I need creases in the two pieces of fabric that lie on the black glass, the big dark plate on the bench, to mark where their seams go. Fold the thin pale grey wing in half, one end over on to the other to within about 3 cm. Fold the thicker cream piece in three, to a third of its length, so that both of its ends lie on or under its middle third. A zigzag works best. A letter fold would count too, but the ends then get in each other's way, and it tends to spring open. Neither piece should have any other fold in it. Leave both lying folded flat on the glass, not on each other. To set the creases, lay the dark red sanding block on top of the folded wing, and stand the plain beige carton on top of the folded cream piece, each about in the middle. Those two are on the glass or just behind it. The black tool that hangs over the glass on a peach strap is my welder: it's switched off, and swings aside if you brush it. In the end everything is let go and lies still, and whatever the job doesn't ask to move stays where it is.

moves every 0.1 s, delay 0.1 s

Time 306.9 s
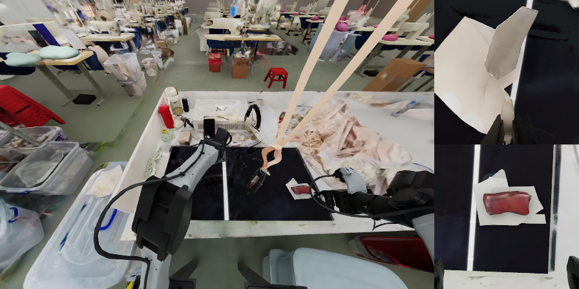C551 R608612285499589545600497507098 L499641338496592538598496518008

L491526481485498501493
L491524485488498502493
L491525486489499502493
L491525486490499502493
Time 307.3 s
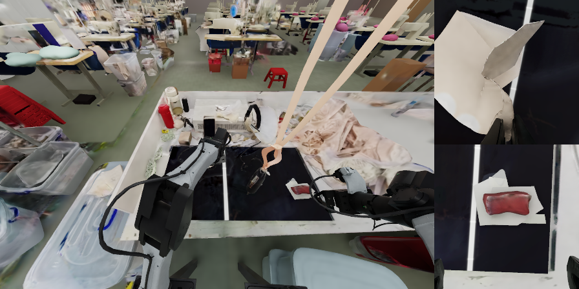C551 R608612285499589545600497507098 L499641337497594534598496519008

L491525487490499502493
L492523488491499502493
L494518489492499502493
L496512490494500501493
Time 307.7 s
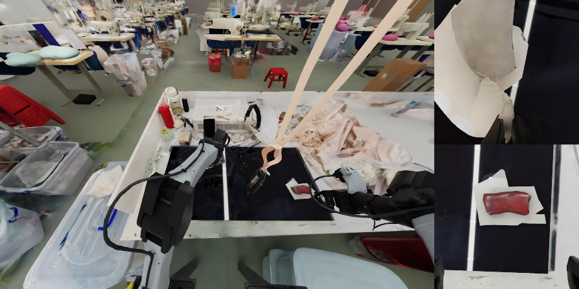C551 R608612285499589545600497507098 L498645336496595532598498520008

L496510491495500501493
L496509491495500501493
L497508492496500501493
L498508493496500501493
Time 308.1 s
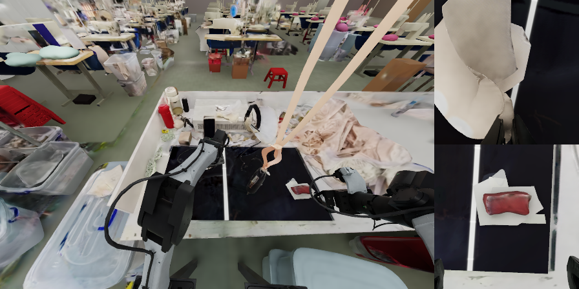C551 R608612285499589545600497507098 L497645336495595530598499520008

L499507494497500501493
L499506495
L499505495
L499505496
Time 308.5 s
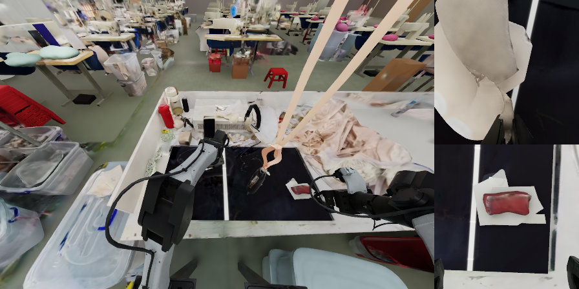C551 R608612285499589545600497507098 L497646335495596529598499520008

L500504497
L500503497
L500503497
L500502498
L500502498
L500502498
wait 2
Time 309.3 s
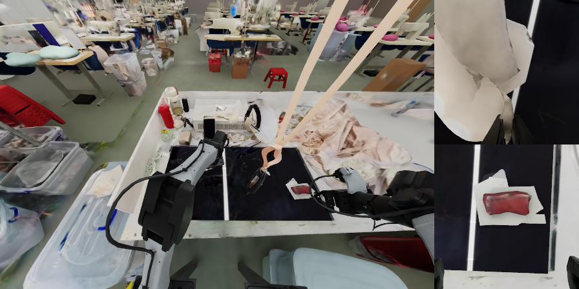C551 R608612285499589545600497507098 L496647334494596528598500520008

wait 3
L503498499500502500493
L505496499501504501493
L510490498502511502493
L514485498503516504493
L518479498504522503493
L523473498505527501493
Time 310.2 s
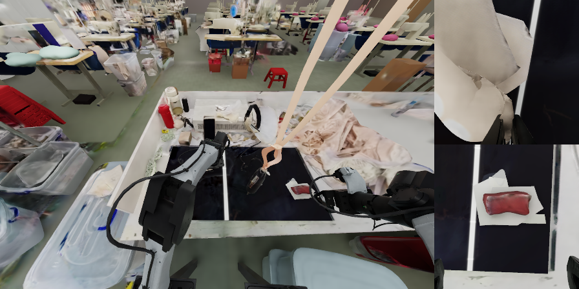C551 R608612285499589545600497507098 L497648333492596526599506508008

L525469501505529496493
L528465503506531493493
L529462507506531488493
L530459510507532486493
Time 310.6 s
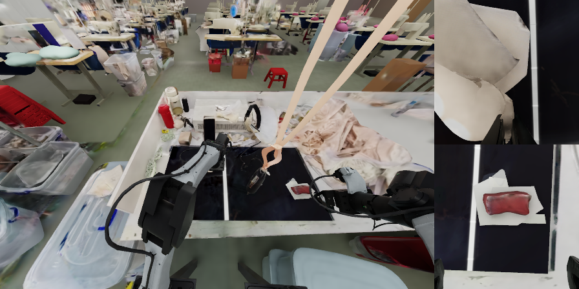C551 R608612285499589545600497507098 L499647329496598522599507486008

L530457513508532484493
L531454515510532483493
L536448515516529484493
L540442515522527485493
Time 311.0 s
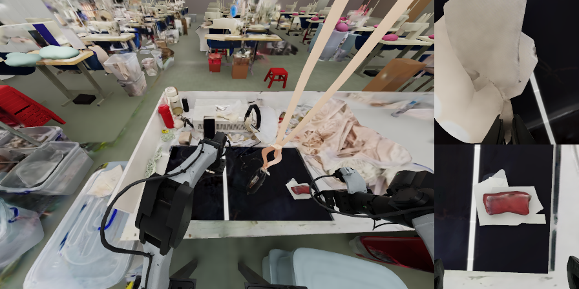C551 R608612285499589545600497507098 L502646327510598515592496462008

L539438516530516487493
L539434520537507487493
L536433526540499487493
L532430535542493487493
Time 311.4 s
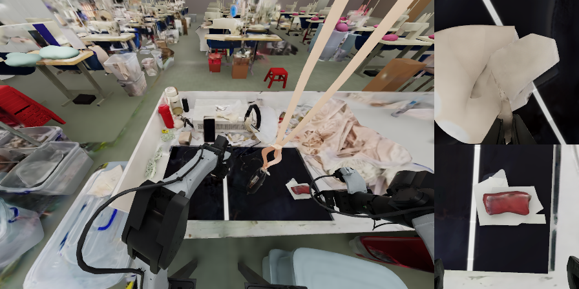C551 R608612285499589545600497507098 L508644320518596520587494451008

L525431542540491487493
L521432543537492488493
L518433543532494489493
L516434541529496491493
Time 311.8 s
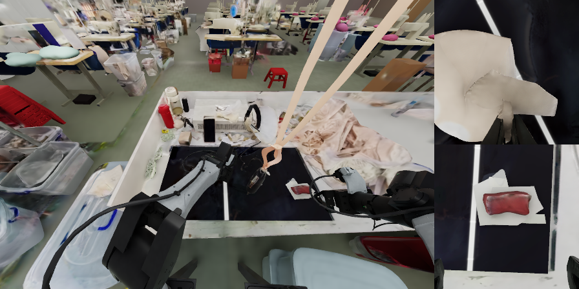C551 R608612285499589545600497507098 L511643321520592535590497456008

L516435537526498491493
L515437534525499492493
L515437533524499492493
L515438532524499492493
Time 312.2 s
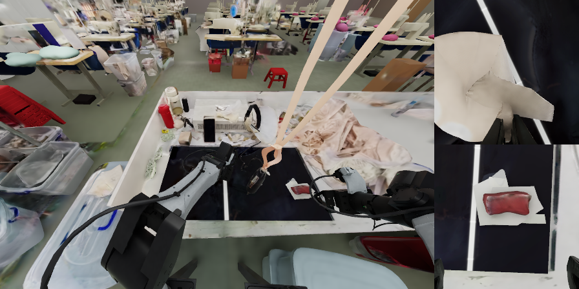C551 R608612285499589545600497507098 L512641322520590538590498457008

L515441530523500492493
L513449527520500493493
L510463522515500494493
L506479516509500496493
